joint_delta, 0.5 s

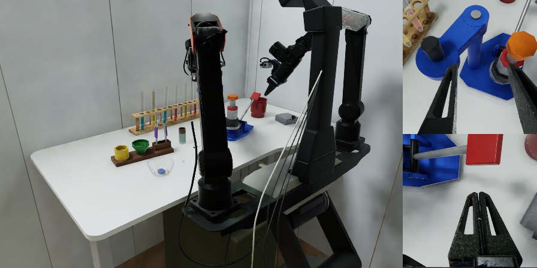R joints 14 92 -47 7 -1 -2, 332 -243 160, 53 15 -84, 26 -96 0, 0. L joints -31 108 -68 -13 -23 16, 382 22 237, 46 -75 -47, -86 -52 -1, 44. Camera -496 756 501, 73 -57 -39, -61 -79 0

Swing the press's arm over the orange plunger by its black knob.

R518553412519520465500 L559536372634432556501
